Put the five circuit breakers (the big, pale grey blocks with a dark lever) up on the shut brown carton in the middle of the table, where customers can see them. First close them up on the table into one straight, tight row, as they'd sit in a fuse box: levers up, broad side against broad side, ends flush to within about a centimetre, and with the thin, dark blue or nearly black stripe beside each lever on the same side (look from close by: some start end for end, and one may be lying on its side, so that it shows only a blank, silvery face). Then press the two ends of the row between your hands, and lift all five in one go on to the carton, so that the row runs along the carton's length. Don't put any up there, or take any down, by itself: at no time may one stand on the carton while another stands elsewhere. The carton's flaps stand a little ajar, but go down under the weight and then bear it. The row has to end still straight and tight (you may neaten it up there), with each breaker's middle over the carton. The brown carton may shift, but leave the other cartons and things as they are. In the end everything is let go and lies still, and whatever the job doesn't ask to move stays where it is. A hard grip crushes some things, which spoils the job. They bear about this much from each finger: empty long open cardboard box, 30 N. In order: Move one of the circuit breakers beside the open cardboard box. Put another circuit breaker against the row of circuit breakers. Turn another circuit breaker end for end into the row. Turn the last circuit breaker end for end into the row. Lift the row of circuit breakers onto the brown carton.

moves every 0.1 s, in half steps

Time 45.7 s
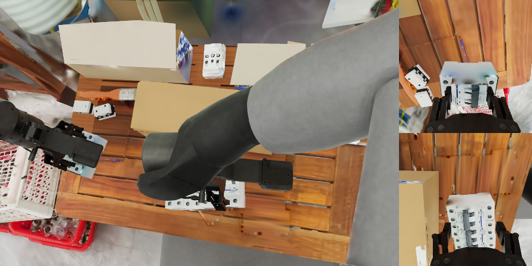C569 R459693278504600499491499400071e519580282 L379696297499600500462500408052e328594247

R504484502499534488500e470482507 L520486495500536498490
R507492512499534486500 L520492491500540498490
R509496512497536486500 L520494493500540500490
R506496510497536486500 L524496491500540500490
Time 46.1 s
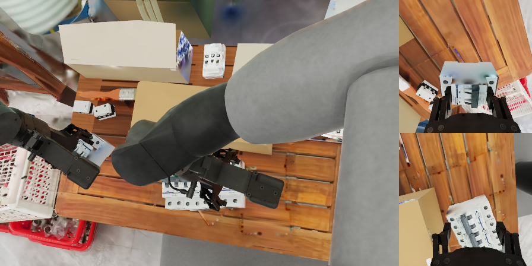C569 R460691278514599493466499406071e514578283 L383695295500600500438499422052e329593248

R506498508497536486500e468488505 L524496493500540500490
R509498512497536486500 L522496491500540500490
R509498512495536486500 L524496491500540498490e505488516
R509498512495536486500 L524496491500540498490e505488518
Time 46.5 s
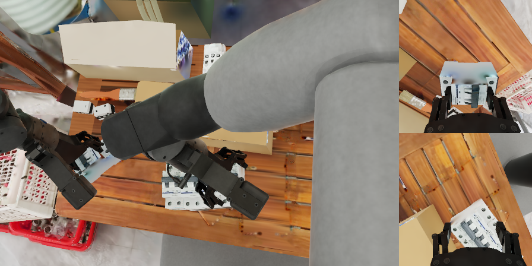C569 R462691277521596484442499419071e509577284 L387695293500600499418499443052e330593250

R509498514493536488500e496512500 L522494495502540500490
R511498512493536488500e506520498 L522496493502540500490
R508500506492538490500 L524496491500540500490
R504498504490536492500 L524496493500540498490
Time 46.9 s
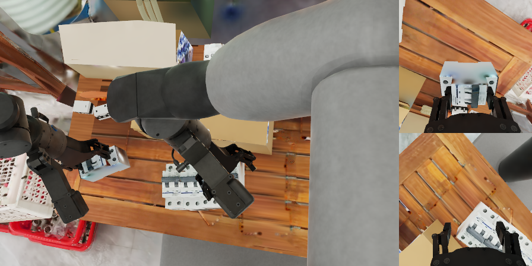C569 R464691277523594473425499434071e508579284 L391695291499600500406499466052e331592252

R508498508490536490500 L524496493500540498490
R510500510490536490500e512522497 L522496491500538500490
R510500510490536492500e518526495 L524496493500540500490
R504500502488538495500 L524496493500540498490
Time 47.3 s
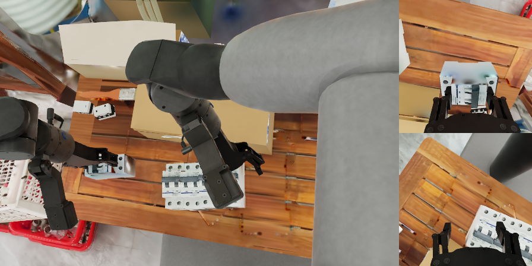C569 R465690277518588457409499459071e509582283 L395695289500600499400500498052e333593255

R506498506488536495500 L522496493502540498490
R510500506488536495500 L522498491502540500490e511490520
R510500506488538495500 L524498491500540500490e513492523
R510500506488538497500 L524494493500540500490
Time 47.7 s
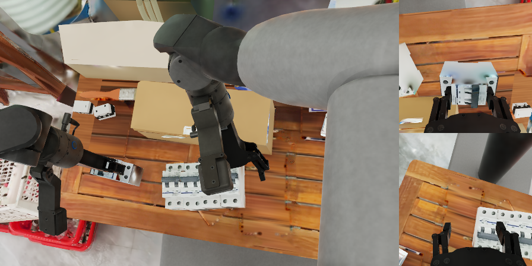C569 R466689277508583445401499485071e512584283 L399695287500600500404500527052e335592259

R512502507486536499500 L522496493500540500490
R512502505486536499500 L524496491500540500490
R510500504486536499500 L522496491500540500490
R510500504486538501500 L524496491500540498490
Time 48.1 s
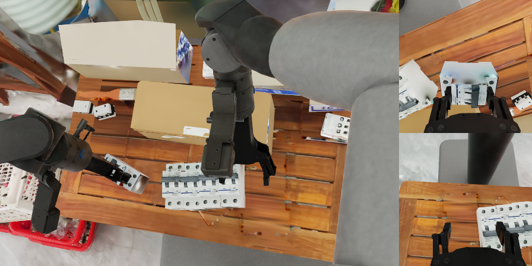C569 R468689277492576436401499511071e517586281 L403695285499600500416500554052e337593262

R510500506486538501500 L522496491500540498490
R510500504486536501500 L522496491500540500490
R510500504486536505500 L522496491500540500490
R510500504486538505500 L524498491500540500490
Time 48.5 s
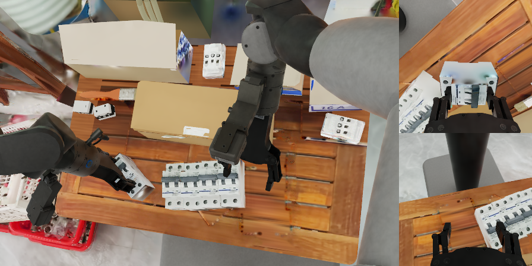C569 R469688277472568432407499537071e524589279 L407695283500600500435500576052e340593265

R510500506488538505500 L522498491500538500490
R506500504488536507500 L524496491500540498490e522474533
R506500502488536509500 L522496491500540500490e526464539
R506500502488536509500 L518494495502540502490
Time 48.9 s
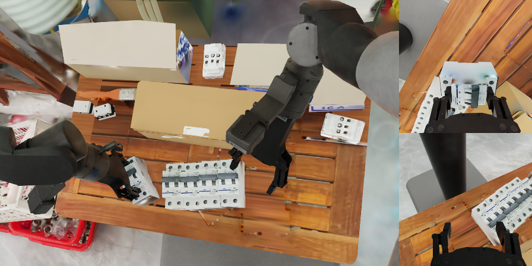C569 R470688278452561437420499560071e533592275 L412695281500600500459500591052e344589271

R508498502488536511500 L518496493502540500490
R506498502488538511500 L520496489500540500490e534460538
R508498500488538511500 L518496491500536500490e542452544
R506498500491536512500 L516494499502536502490
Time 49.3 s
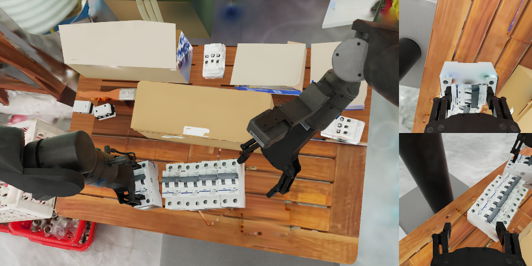C569 R472688278431551449439499579071e543594269 L415695279500600500486500599052e351583277

R506498502491536512500 L510496498502528502490
R506498502491536512500 L512496495500522500490
R508498502493536514500 L506498498500512500490e521476517
R508498500495536514500e544518450 L502498502e515480511
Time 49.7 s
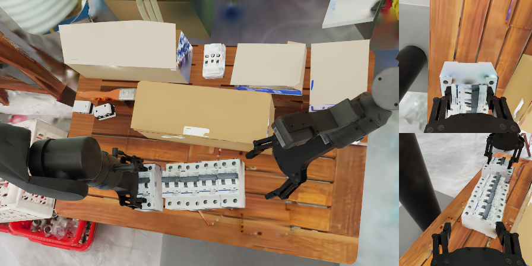C569 R473687279415541466462498593071e551596261 L417695277500600500498500600052e355580281

R508498500495536514500e542518448 L498496506
R506496500495536516500 L500496504
R506496502497534514500
R506498500497532512500
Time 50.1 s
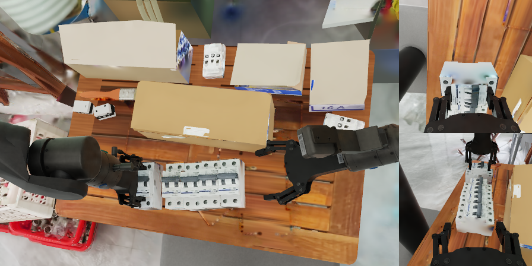C569 R475687280406531488487498599071e558599252 L417695278500600500498500600052e356579281

R504498500499526512500
R504498500498522510500
R504498500498512504500
R502500500e505506488
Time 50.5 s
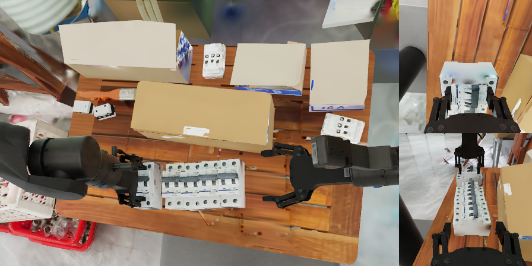C569 R475686280404526499499499600071e560600247 L417694278500600500498500600052e356578281

Re502506492
hold
hold
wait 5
L502512500
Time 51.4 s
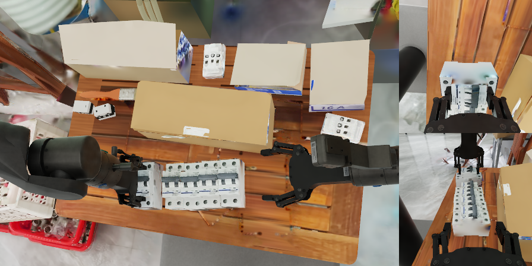C569 R475686280404526500499499600071e561601246 L417695278500600500498500600052e356579281

L502524500
L504530500
L506526500
L506520500
